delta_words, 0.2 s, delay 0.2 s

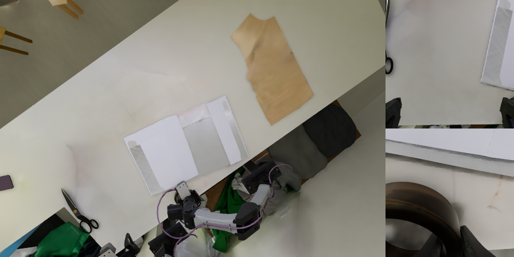R 87 1135 -534, 7 100 -4, 84 -3 55, 15. L -220 858 -603, -24 89 39, 82 -3 57, 90. Camera 1159, 9 98 -16, 100 -9 0

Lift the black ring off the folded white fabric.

R left 12 down 1 away 5 tipaway 2 tipleft 3 close 15
